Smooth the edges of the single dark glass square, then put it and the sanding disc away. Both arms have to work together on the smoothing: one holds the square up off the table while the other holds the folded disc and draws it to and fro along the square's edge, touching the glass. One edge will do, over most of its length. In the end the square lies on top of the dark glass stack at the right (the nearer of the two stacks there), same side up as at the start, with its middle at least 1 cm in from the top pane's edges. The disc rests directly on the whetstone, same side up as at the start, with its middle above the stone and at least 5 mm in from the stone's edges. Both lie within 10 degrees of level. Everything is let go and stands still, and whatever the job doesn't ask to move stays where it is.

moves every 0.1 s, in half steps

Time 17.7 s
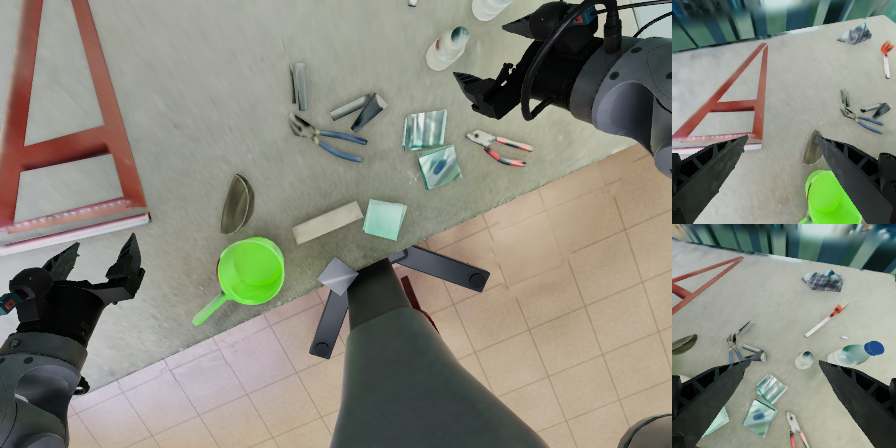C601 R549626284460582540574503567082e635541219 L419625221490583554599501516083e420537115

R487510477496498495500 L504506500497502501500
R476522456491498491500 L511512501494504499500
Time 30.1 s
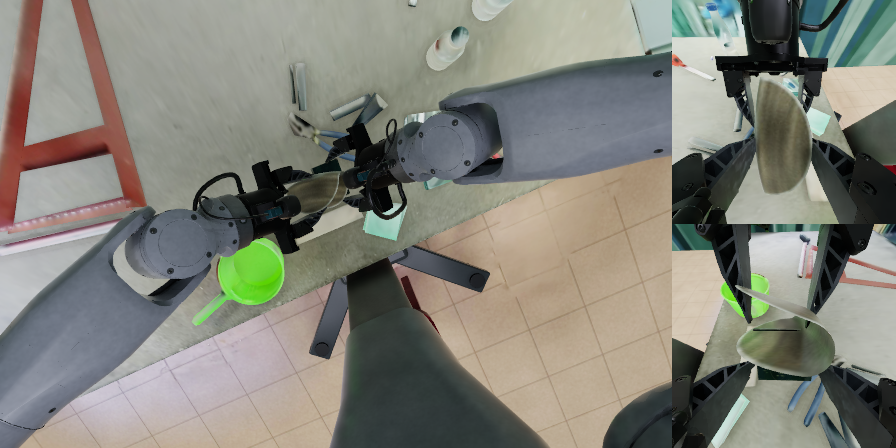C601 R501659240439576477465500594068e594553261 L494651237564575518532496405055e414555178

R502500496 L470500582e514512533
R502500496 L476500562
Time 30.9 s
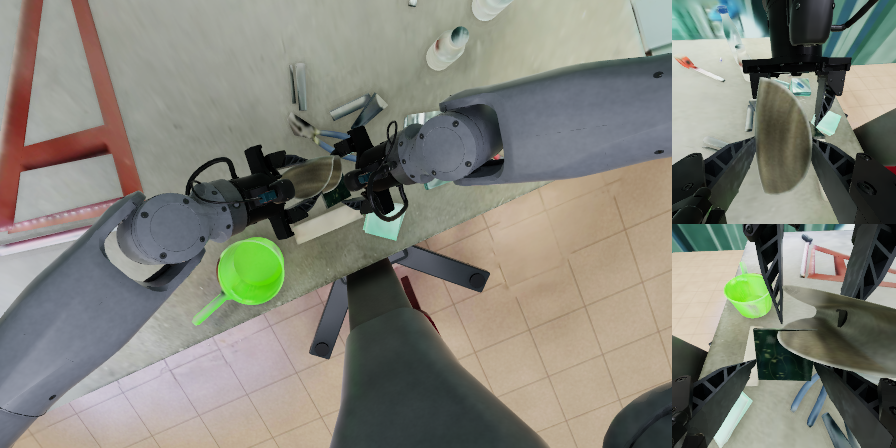C601 R502660239439576476464501593068e594554261 L493651240563575521533499406055e414556177

R500500504 L532502415
R498500504 L524502433
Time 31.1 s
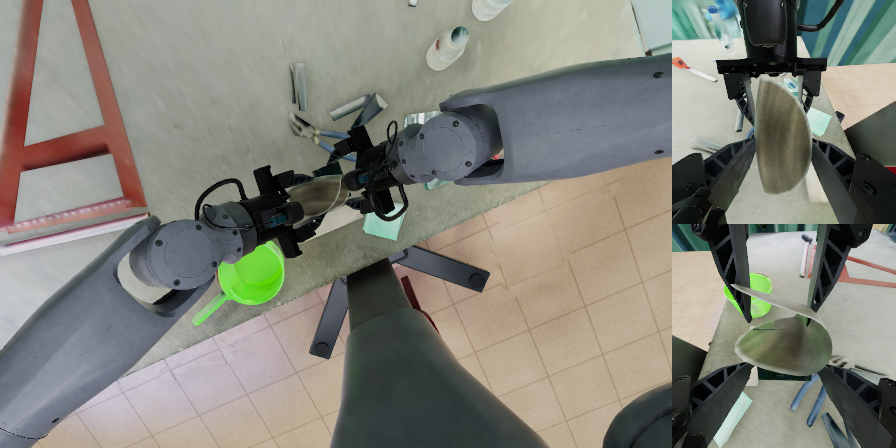C601 R502660239439576476464500593068e594554261 L495651234563575521533499406055e413556174

L518502449
L503502486
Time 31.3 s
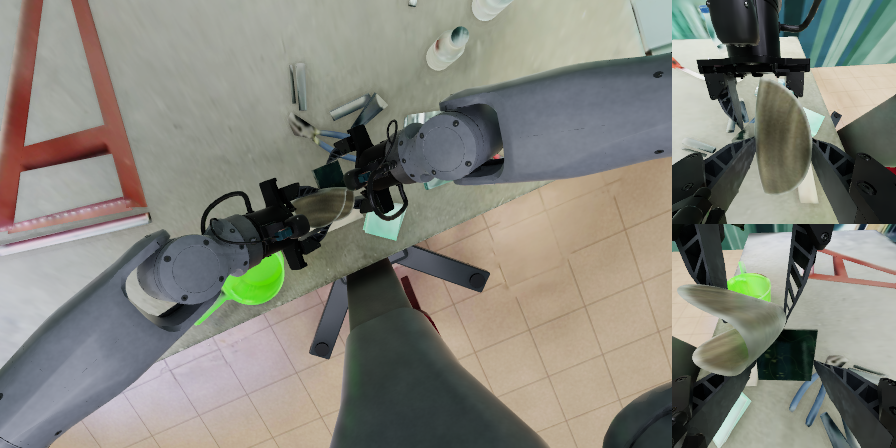C601 R502659239439575477465500593068e594554261 L497651229564575520532498405055e412556172

L492502511
L480502546
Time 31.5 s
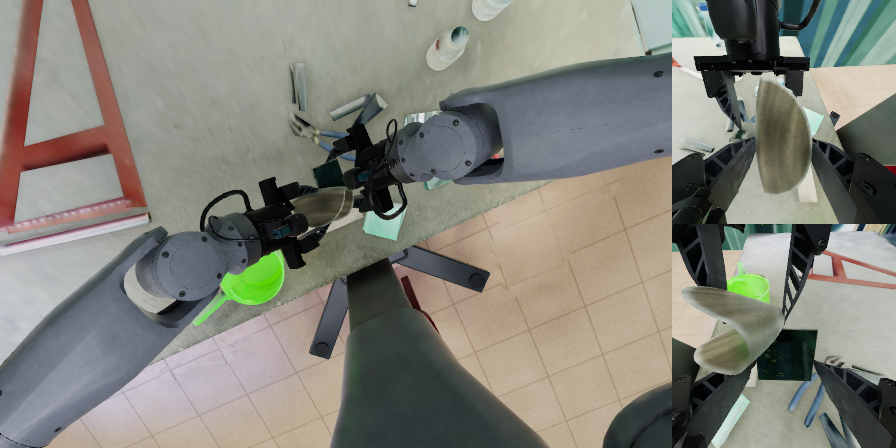C601 R501659240438575477465500594068e594554261 L496651231564574519532496405055e413556173

R502502496 L474500570
R502500496 L468500581
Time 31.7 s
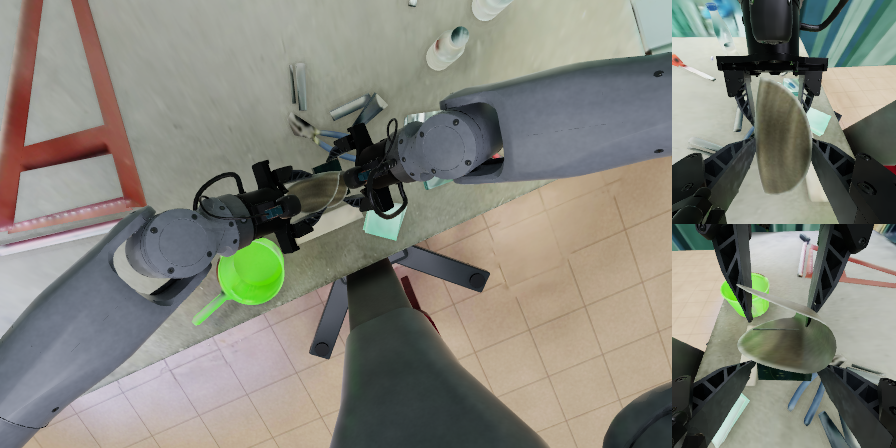C601 R502660240439576477465500594068e594554261 L494651235564574518532496405055e413556176

R500500496 L468498581e514510533
R500500496 L475500564e512510524
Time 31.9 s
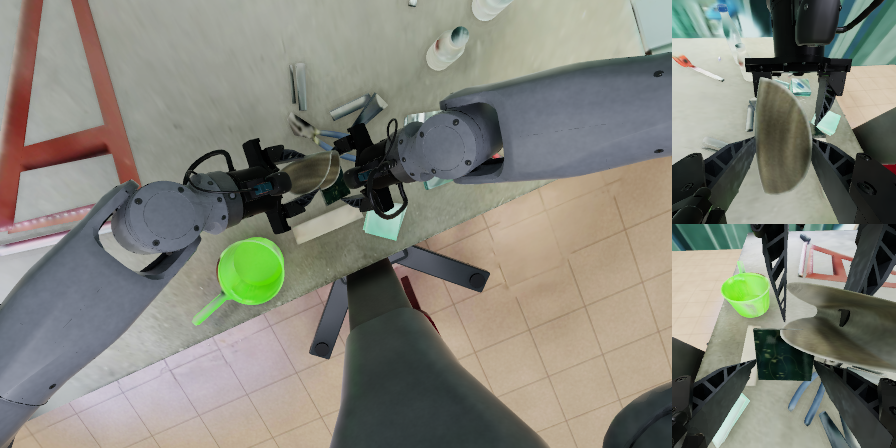C601 R502660240439576477465500594068e594554261 L491651245564575519532497405055e415557180

L484502543
L498502508
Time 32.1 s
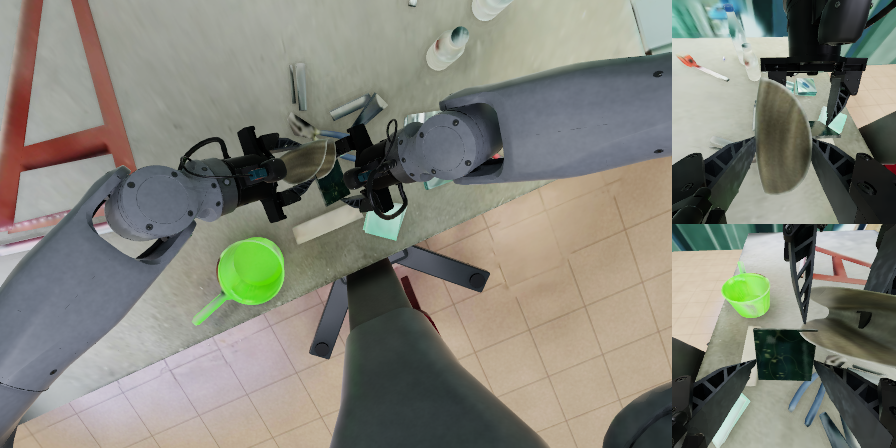C601 R501660240439575477465500594068e594554261 L490651248564575519532497405055e416557181

L507500483
L517500450
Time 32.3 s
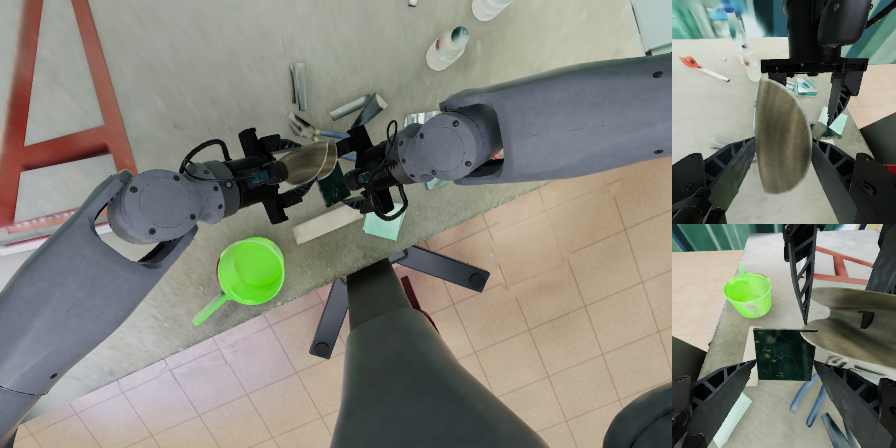C601 R502660239439575476464500593068e594554261 L490651247563575520533498406055e416557181

L525500427
R500500504 L531500417
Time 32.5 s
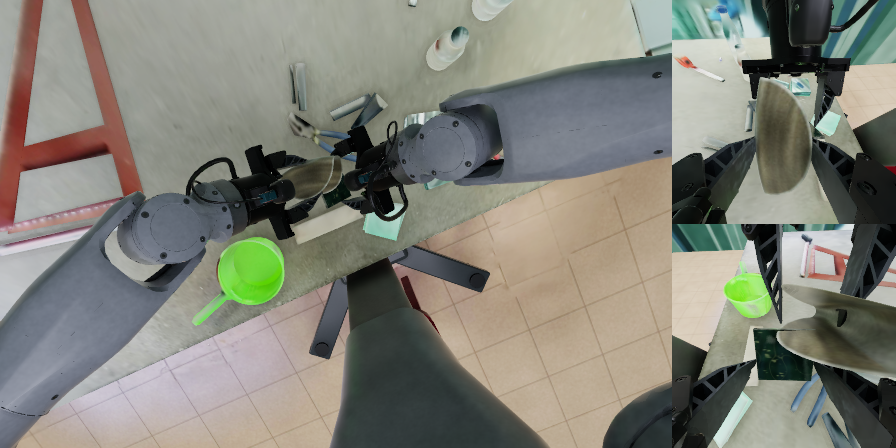C601 R502660239439575476464501593068e594554261 L492651242563575521533498406055e414557177

R500498504 L532502415
R498500504 L523502435
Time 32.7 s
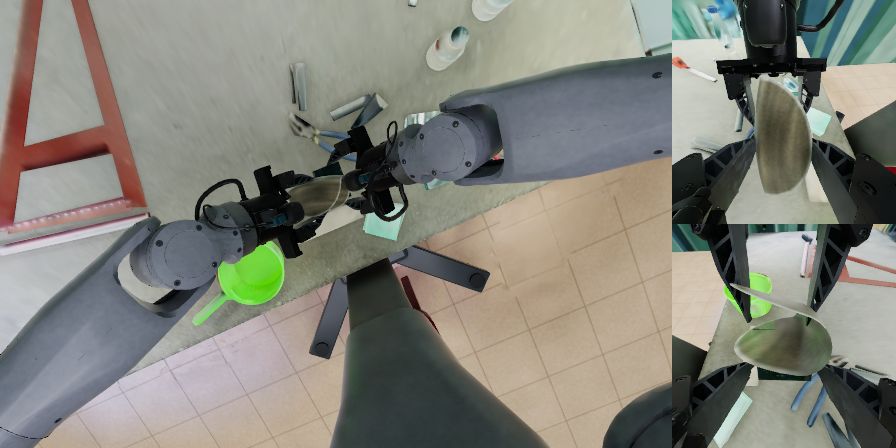C601 R502660239439576476464500593068e594554261 L496651233563575521533498406055e413557173

R498500504 L517502450
L507502474
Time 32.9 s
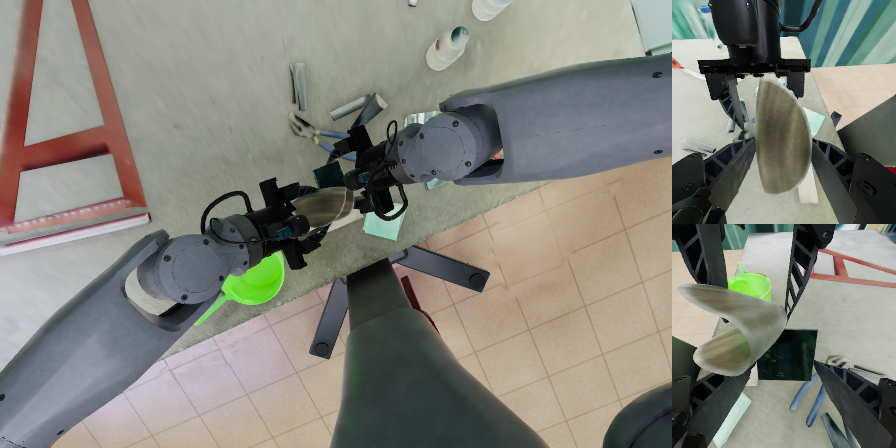C601 R502660239439575477464500593068e594554261 L497651229564575520532498405055e412557171

L503502486
L498502495
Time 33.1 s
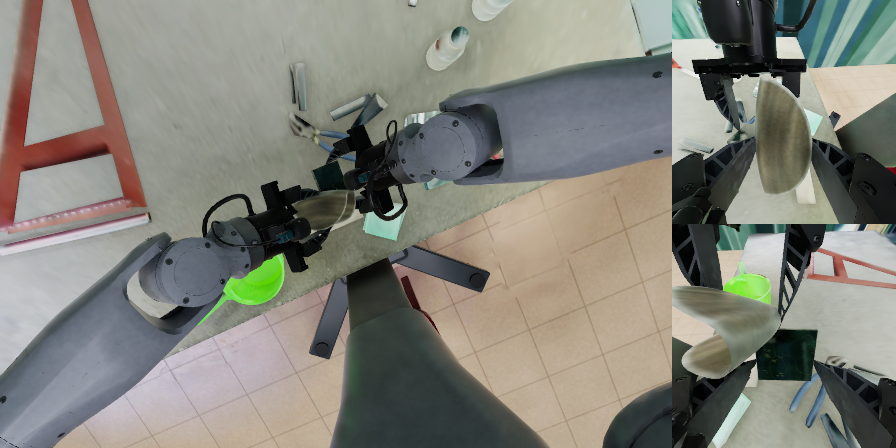C601 R501659239438575477464500593068e594554261 L497651228564574520532497405055e412557171

L498502495
R502500501 L497502496
L497502496
R501500498
hold
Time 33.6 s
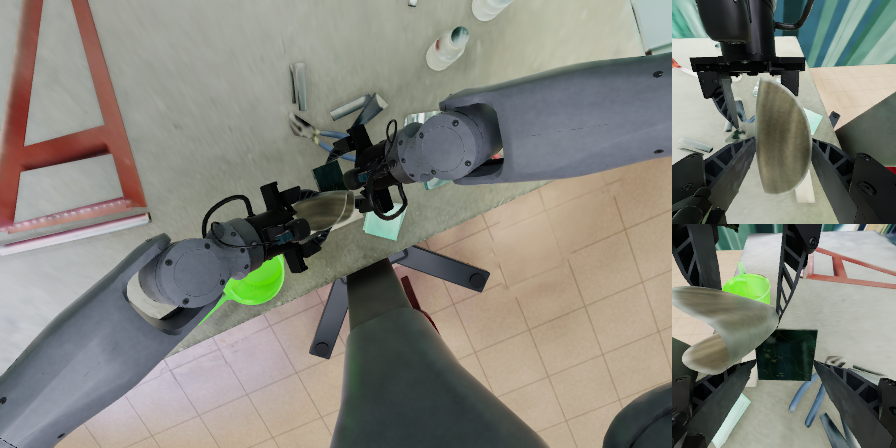C601 R501659240439575477465500594068e594553261 L497651228564575520532497405055e412557170

hold
R500498500
R527502512503500495490 L491490495498498508490
R555508525504500488490 L481482490495498513490
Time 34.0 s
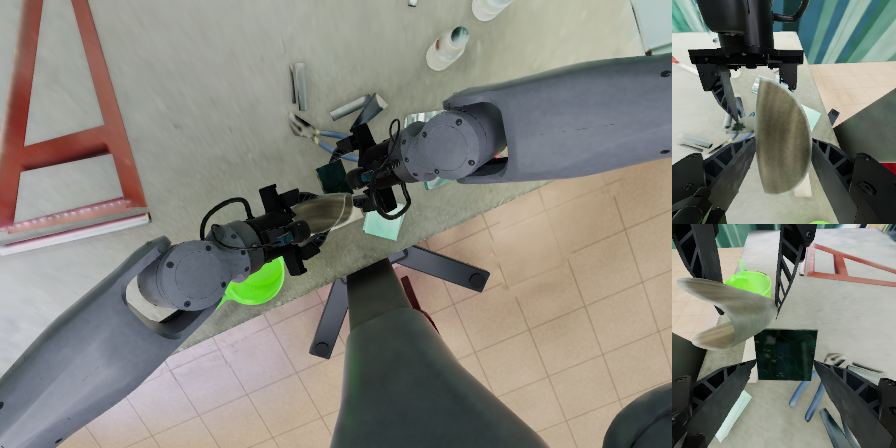C601 R503659240440576477464500593068e594553260 L496651227562577519533497406055e412556170

R599522527511502470490 L486512479488500527490
R627530525518504453490 L493552467483498541490
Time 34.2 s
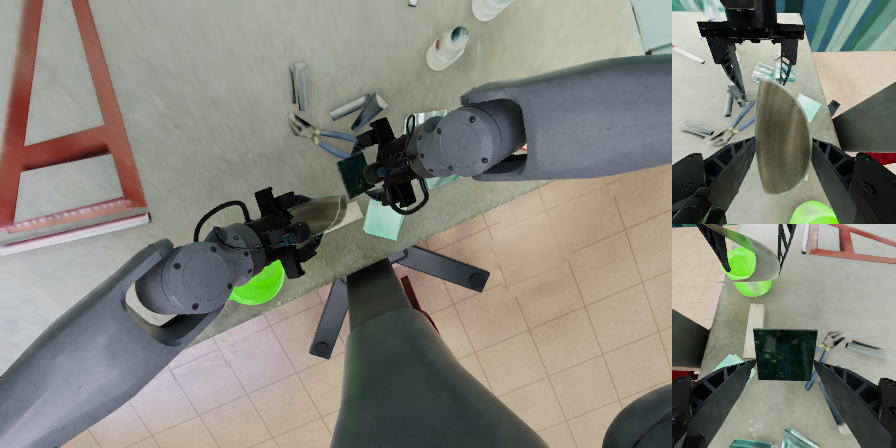C601 R516663243452586481465500594068e599550259 L493654224550585515535496407055e412555172

R636532513520504445490 L512574456482502542490
R634534508521502443490 L517586450480502542490
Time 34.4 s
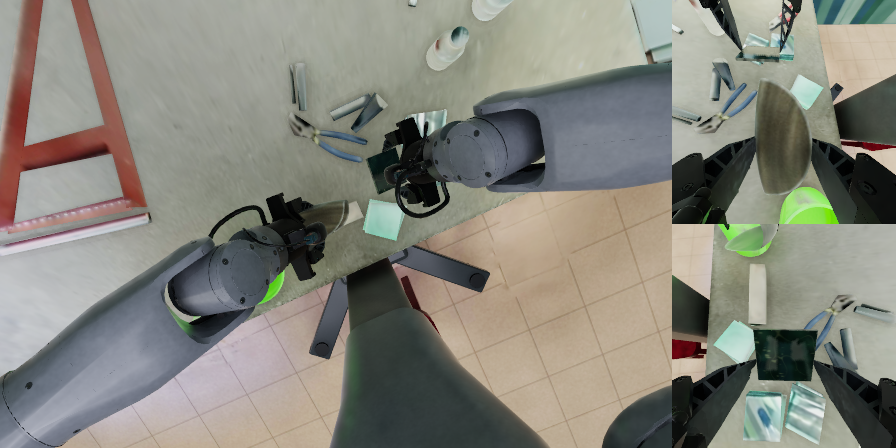C601 R531667245470595489467500594069e600547258 L493662220535593509537496407055e415558180

R635536502522500441490e501500498 L517586459479502539490
R635536497522500441490e488514505 L518578471482502534490
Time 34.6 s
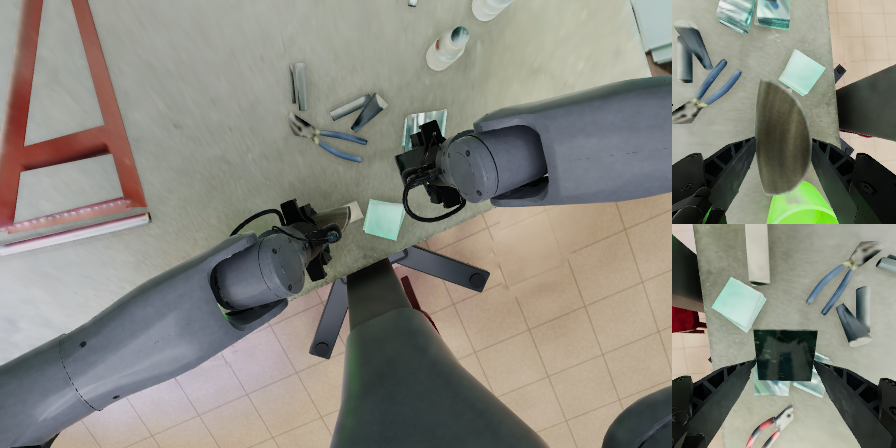C601 R545670246492600498467499594069e600547258 L494671216521598502537494407055e421564187

R604552492515500454490 L514568487487500529490
R580568490509498466490 L511560492489500526490e565536566
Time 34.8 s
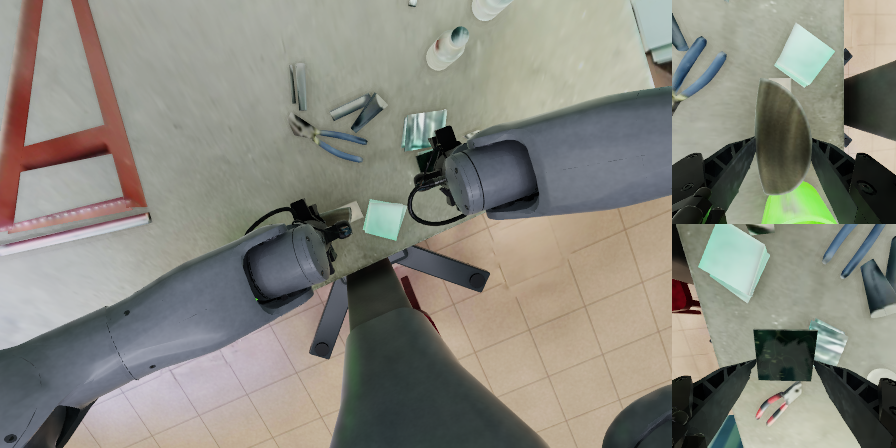C601 R555675246506600503467499594069e597550259 L494677214511599497539493408055e426570193

R542568493503498481490 L509546500491500518490e557516560
R516558491499500493490 L503534504494502515490
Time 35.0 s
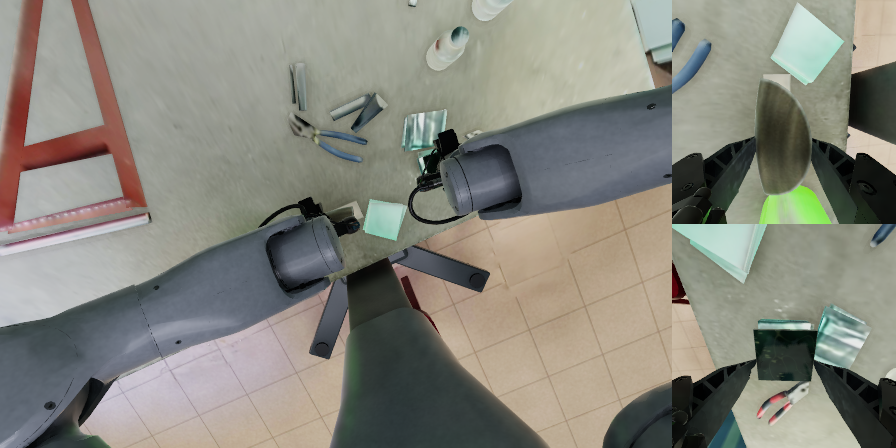C601 R558682245511599504467500594069e594555260 L495682214505600494539492408055e431571198

R502532496 L499518506498502508490
R503512495e484504505 L505506503e513498514
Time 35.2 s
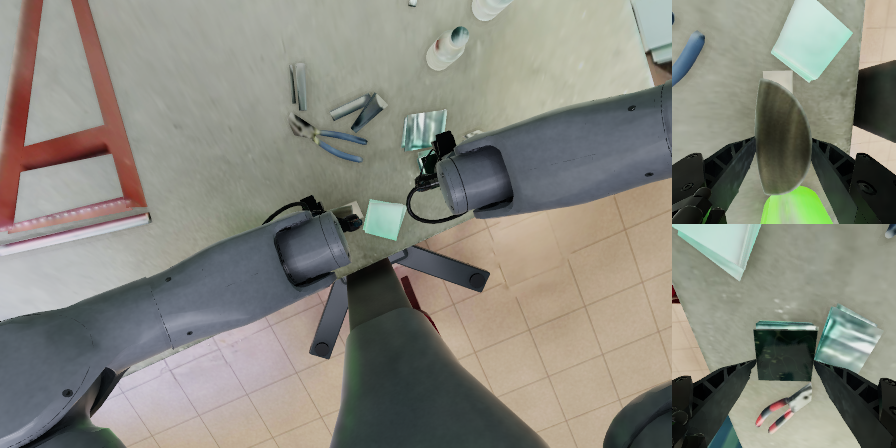C601 R558684245512599504467500595069e593557261 L495683213503600493538492408055e433572200

Re486496504 L502500505
L501500507
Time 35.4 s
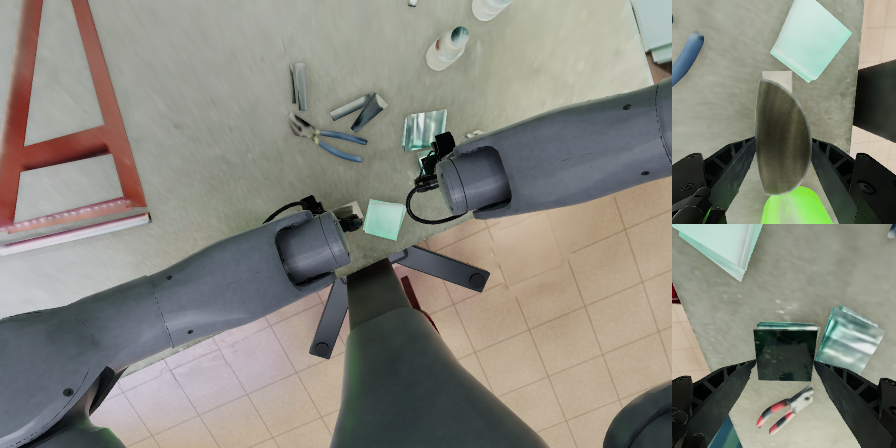C601 R558684244512599504467500594069e591556261 L495683214503600493538492408055e433571201

L502500505
L503500504
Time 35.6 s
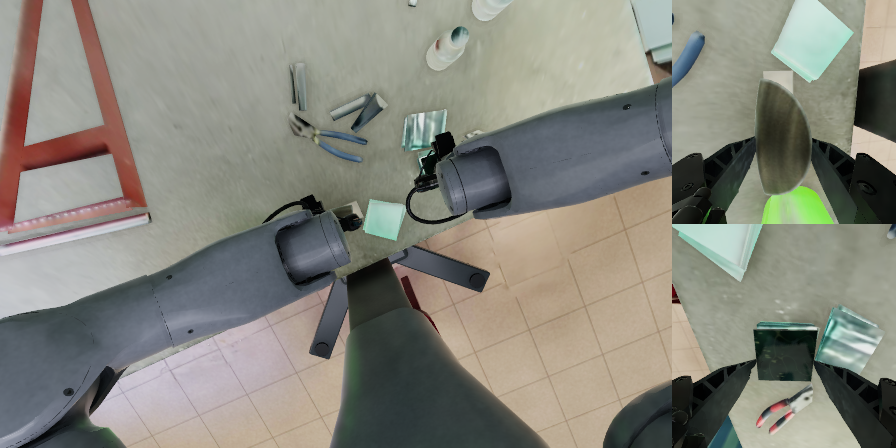C601 R558684245512599504467500594069e591556261 L495683214503600493538492408055e433571201

hold
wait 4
R501504503 L499502502
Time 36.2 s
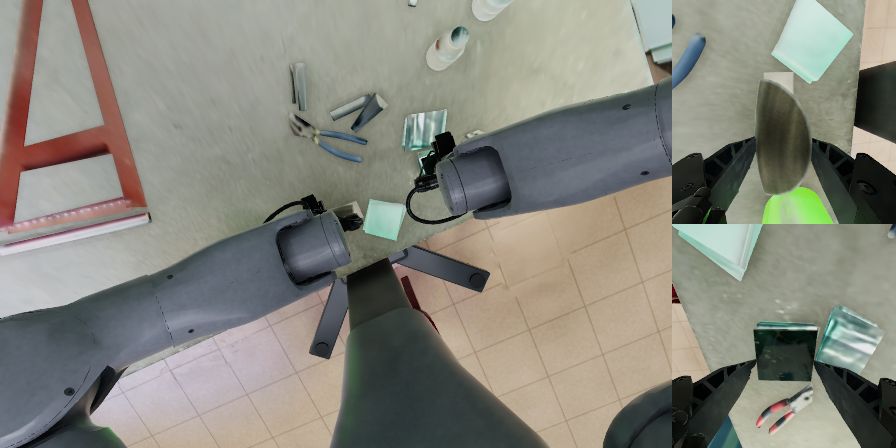C601 R558685245512599504467500594069e591556261 L495683214503600493538493408055e434571201

R501506503 L498504504
R501506498 L498506504
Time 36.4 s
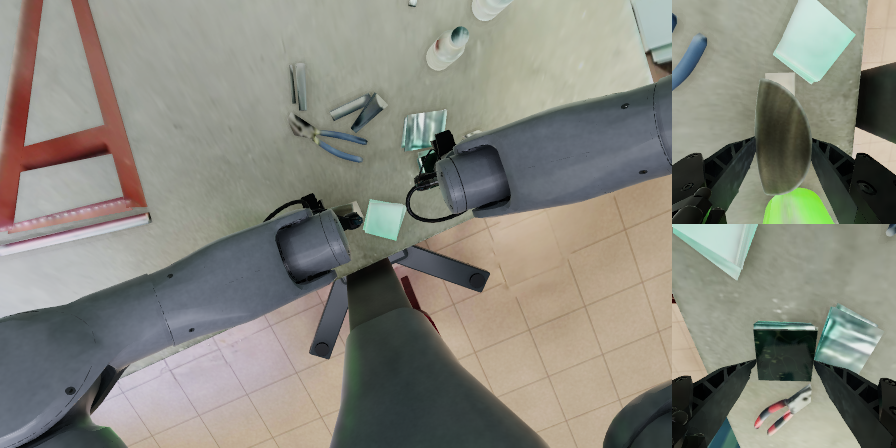C601 R558685245512599504467500594069e591557261 L495683214503600493538493408055e434571201

R500504496 L499506502e519474528
R499506497e481498506 L498506499e523468533
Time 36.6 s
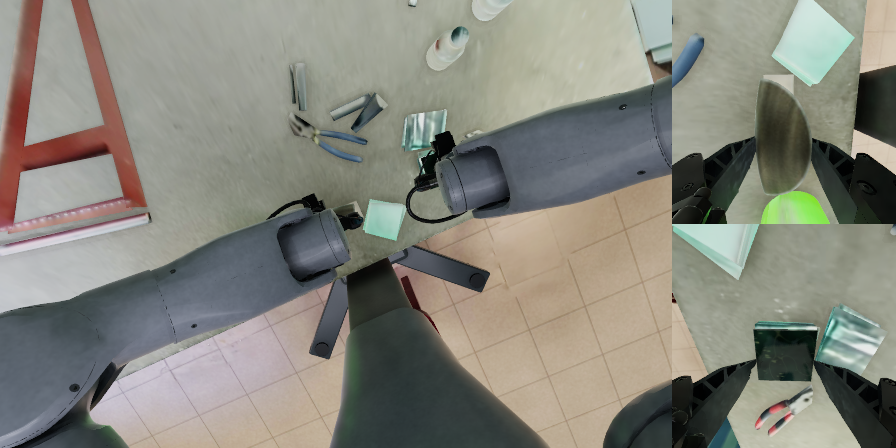C601 R558685245512599504467500594069e591557261 L496684214505600493539492408055e435570203

R500508500e478498507 L491506504
R500500500 L500500500500500500490
